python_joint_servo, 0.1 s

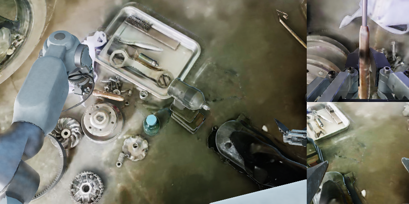R joints -120 54 45 113 30 -3 -11, 297 -341 239, 79 20 -58, 25 -97 1, 101. L joints 17 -72 33 -41 -145 7 -64, 532 177 58, -2 -7 -100, 90 -44 1, 14. Camera 112 71 1203, 29 -7 -96, -22 -97 0
right.servo_j([-2.099, 0.950, 0.779, 1.978, 0.525, -0.050, -0.185])
right.gripper.move(0.101)
left.servo_j([0.290, -1.257, 0.571, -0.718, -2.529, 0.118, -1.124])
left.gripper.move(0.014)

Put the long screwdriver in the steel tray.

left.servo_j([0.287, -1.265, 0.588, -0.829, -2.494, 0.133, -1.081])
left.gripper.move(0.000)
